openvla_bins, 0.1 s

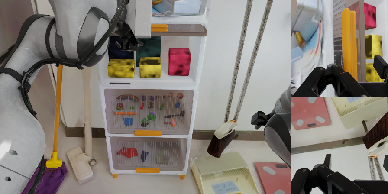R 427 111 795, 14 44 88, -96 -15 23, 89. L -17 -193 712, 39 2 92, -4 100 0, 60. Camera 947, 0 -83 -56

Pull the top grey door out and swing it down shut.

128 128 128 128 128 128 255 127 128 128 128 128 128 172
